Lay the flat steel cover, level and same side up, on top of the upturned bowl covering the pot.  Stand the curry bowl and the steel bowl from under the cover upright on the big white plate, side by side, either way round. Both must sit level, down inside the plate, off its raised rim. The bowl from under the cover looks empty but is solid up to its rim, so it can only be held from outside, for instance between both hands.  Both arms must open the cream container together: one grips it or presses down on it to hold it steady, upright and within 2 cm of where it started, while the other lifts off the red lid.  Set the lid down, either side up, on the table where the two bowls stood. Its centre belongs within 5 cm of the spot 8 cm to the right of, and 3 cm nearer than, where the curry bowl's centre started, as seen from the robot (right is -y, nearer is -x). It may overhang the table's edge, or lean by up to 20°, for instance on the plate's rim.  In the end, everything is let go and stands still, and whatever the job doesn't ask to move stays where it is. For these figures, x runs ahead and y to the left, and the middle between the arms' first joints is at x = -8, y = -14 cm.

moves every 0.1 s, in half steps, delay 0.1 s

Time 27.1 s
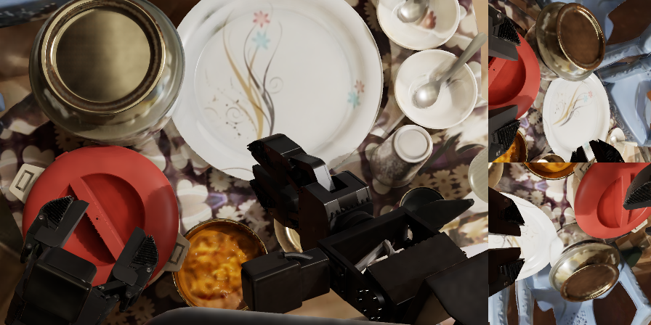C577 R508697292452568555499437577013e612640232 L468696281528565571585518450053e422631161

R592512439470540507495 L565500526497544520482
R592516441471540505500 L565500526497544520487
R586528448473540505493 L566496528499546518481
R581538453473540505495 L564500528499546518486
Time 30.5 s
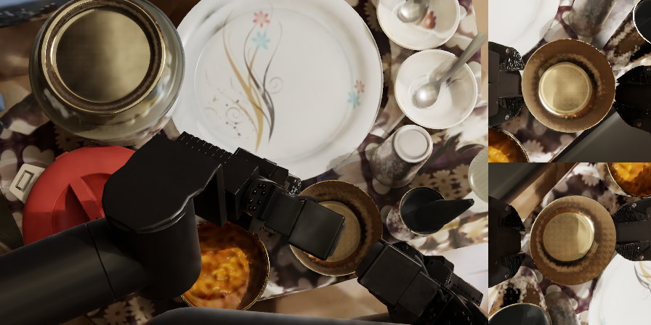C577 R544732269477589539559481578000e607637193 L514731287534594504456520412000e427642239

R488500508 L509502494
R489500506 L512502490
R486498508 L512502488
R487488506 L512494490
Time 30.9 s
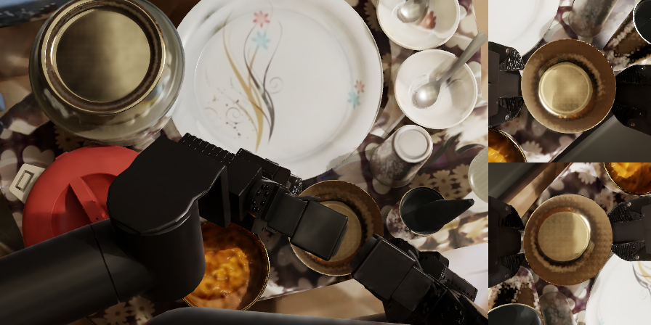C577 R543732270478590539559481578000e606638194 L514731288533594505457520412000e427642239

R487480506 L512484490
R484460507 L510466492
R480446509 L507452495
R478440512 L504446499
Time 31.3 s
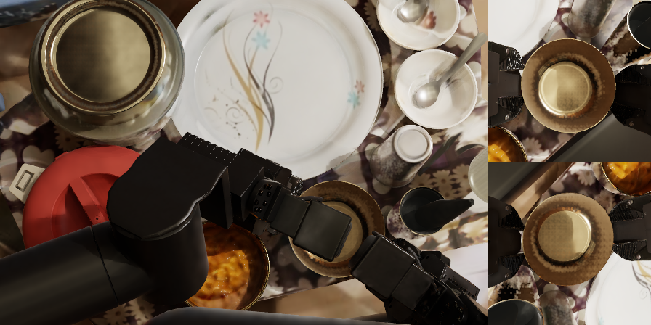C577 R543728270479590538559481578000e607639194 L514726287533594504457519412000e426641239

R476442512 L500448498
R478460512 L504468499
R482478511 L509486497
R484488507 L512496492
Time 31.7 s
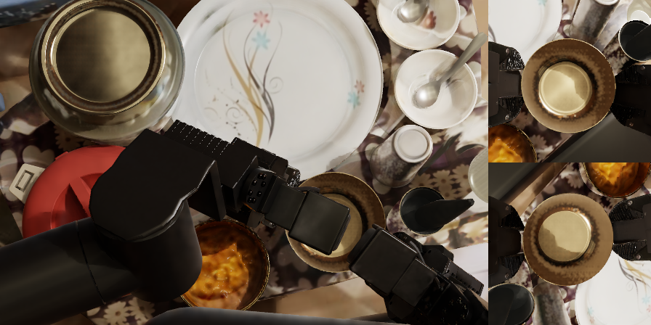C577 R542722270479590538559481578000e607639196 L512720288533594505457519412000e424639240

R485488505 L510496492
R485488505 L512496492
R485488505 L512496492
R487490506 L512496492
R487490506 L512496492
R487492506 L512496490
R487492506 L512496490
R487492506 L512496492
R489492506 L512496490
R489492506 L512496490
R487492506 L512496490
R489492506 L514496490
R489492506 L514496490
R489492506 L512496492
R489492506 L512496492
R474484522502494502500 L496488501500498498500
R461476538502488502500 L478480512500492498500
R443464559503482505500 L459472525498484498500
R435460568503478505500 L448468531499480496500
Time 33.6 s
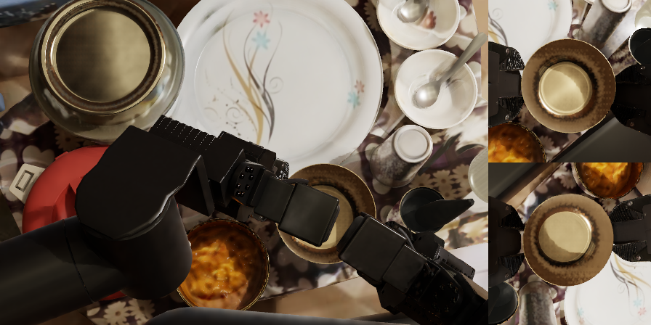C577 R537719276477590536554481582000e606642206 L506717291532595507463519409000e421638239

R438462589502472500500 L451470546497474493500
R446470600501468496500 L460476556498472489500
R473482617501468492500 L487488571498472487500
R493494623499468492500 L509500577497470485500
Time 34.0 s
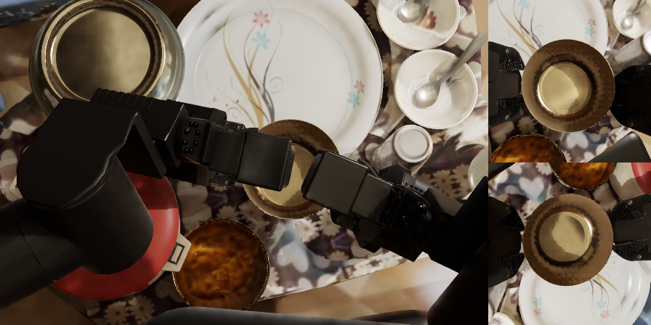C577 R530714291473591530538481590000e606645228 L497714301533594512480520404000e418637237

R514504626500468490500 L534508581498472486500
R519508623502470490500 L540510582498474486500
R522510616501472492500e500462579 L545512579498474486500
R521510613501472492500 L545510579500476486500
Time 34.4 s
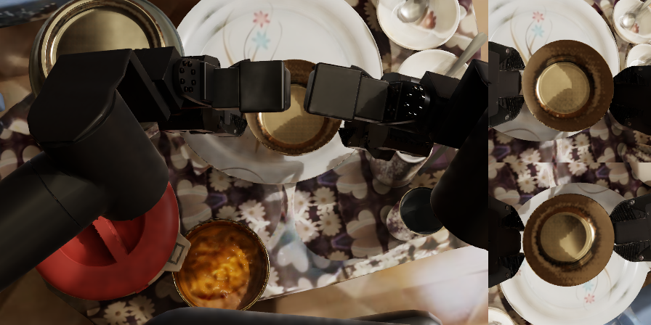C577 R534716315474594524517480597000e607637251 L499717318537591518502519402000e427640241

R517516597501476492500 L545510567500480488500
R514520582501478494500 L541512556500482490500
R507526554500486498500 L533518540501488492500
R501528539500492500500 L529522532501496494500
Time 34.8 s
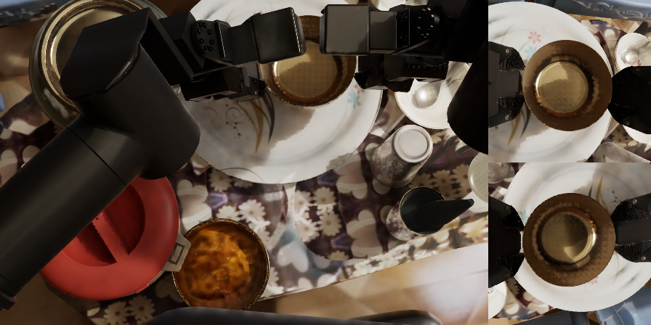C577 R539720335475595520500479598000e605632262 L505722331539589525519519404000e439641246

R496534522 L522528522
R497536518 L521528520
R494532509 L520524516e519488522
R493528507 L518518511e515486521
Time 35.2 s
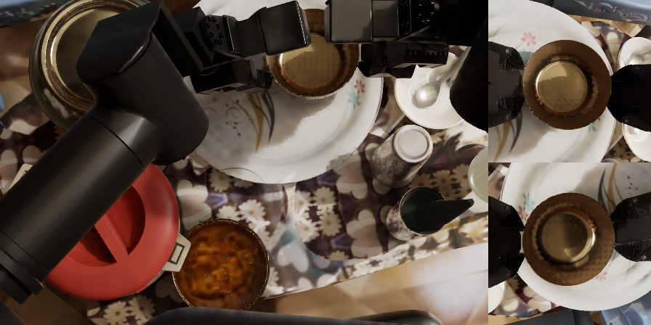C577 R541727338476595520499479598000e602633264 L507729335540588524520518404000e445641249

R495514503 L507506507
R498506498 L500500502
R503500496 L490498498
R509500497 L484498497
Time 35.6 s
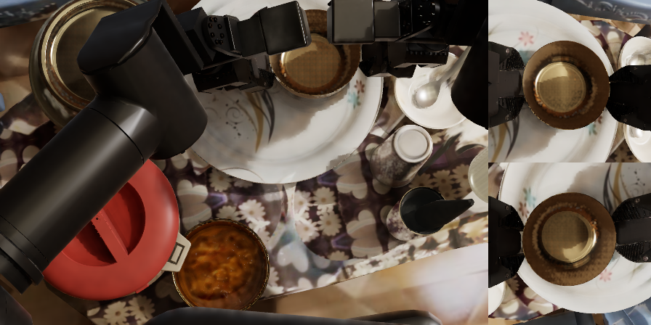C577 R541729339475595519498479598000e602633264 L507730336540588525519518404000e445639251

R512498500 L480498497
R518496501 L476498496
R512478502 L484480497e471490503
R506460501 L490464498e469488505
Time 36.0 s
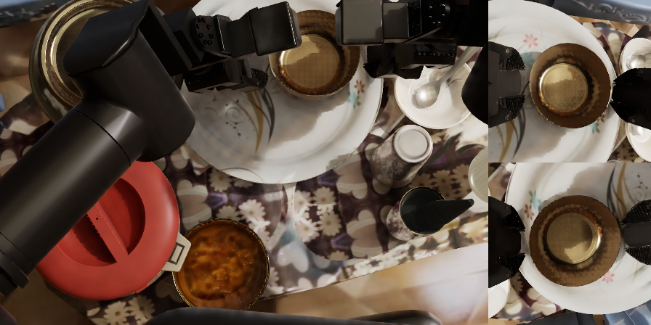C577 R544728338474595519498480598000e604632264 L505728334541588524519518403000e441639250

R500440502 L493444505
R499430506 L495434503
R497454508 L493458503
R499482506 L493484507
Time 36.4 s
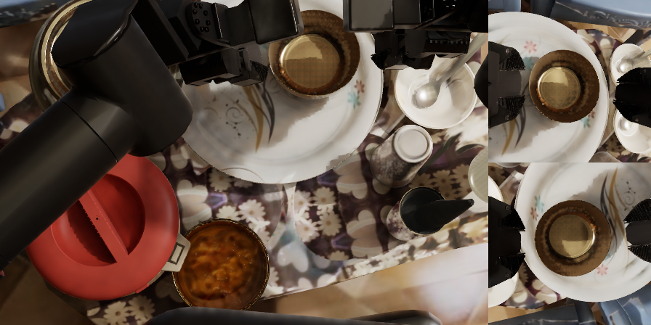C577 R543717339474595519498479598000e607629264 L505717335542588525518519403000e437637251

L489502502
R504502501 L491504503
L491504503
L491502503
L494500501
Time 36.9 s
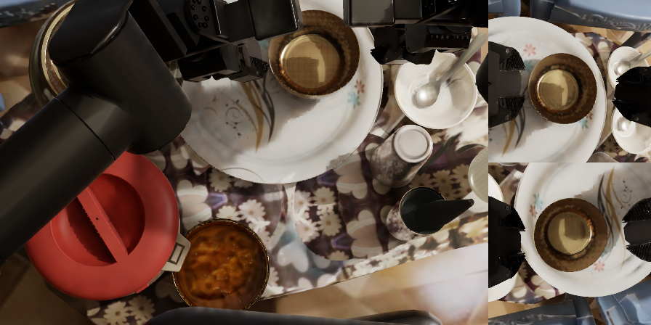C577 R543716339474595519498479598000e608629264 L505717335541588525518518403000e436637251

L494500501
L493502503
L491502503
L491502503
L494502501
L494502501
L493502503
R493490484500496498514 L490492488500506502500
R487478469502492498505 L486482475499512504500
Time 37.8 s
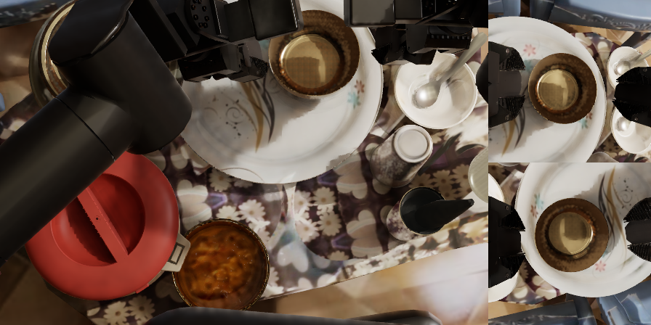C577 R544717339474595519498479598001e608629264 L505717334541588524518518403000e435637251

R471462444504482501505 L479468458499522506500
R464454429504476501500 L475458445497530506500
R450450404504470501500 L467450431497538508500
R445450389506466501505 L463446424496544509500
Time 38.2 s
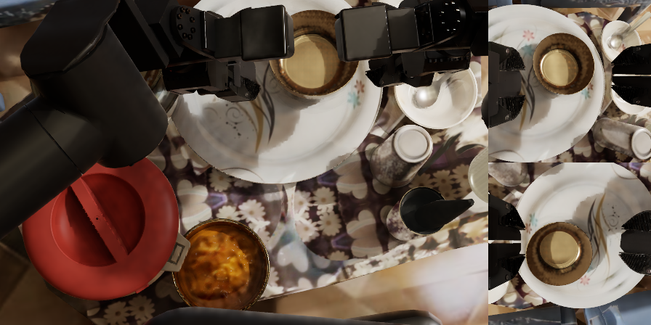C577 R539709328473594519486477596004e613626261 L502710323543589514499516401000e426634249

R437466375506462501507 L451454422496546509514
R435480371506462501506 L440464426497546508506
R432500366504464501509 L425480430496546509509
R434514367504464501507 L418490435496546509505
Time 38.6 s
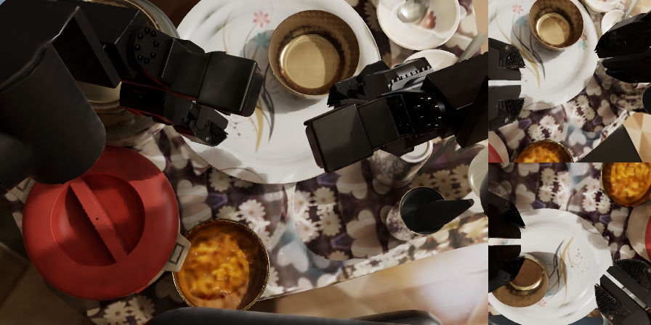C577 R526703303468593517461471587010e617626257 L491701305539592495461511408006e411625246

R434524367504464501509 L408500437496544509513
R437526365502466500507 L401508440496544509511
R438530367502466500509 L399514441496544509516
R444534370502466500507 L396514443496544509512
